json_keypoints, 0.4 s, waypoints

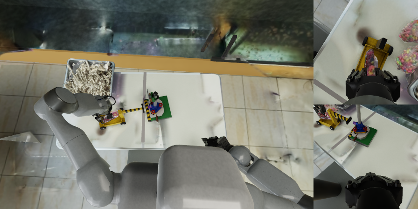R 251 -230 241, 36 34 -87, 68 -73 -1, 0. L 398 365 88, -1 1 -100, 79 62 0, 25. Camera 70 47 1388, 32 0 -95, 5 -100 1
{"right": {"points": [208.0, -270.6, 344.9, 244.0, -222.3, 240.7, 257.7, -237.0, 240.5]}, "left": {"points": [398.6, 363.8, 207.8, 415.6, 379.1, 87.8, 380.1, 351.3, 87.7]}}

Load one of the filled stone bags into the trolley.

{"right": {"points": [209.1, -271.3, 345.1, 243.8, -222.3, 240.7, 257.4, -237.0, 240.3]}, "left": {"points": [398.5, 363.4, 196.6, 405.8, 371.0, 76.7, 390.2, 358.5, 76.6]}}
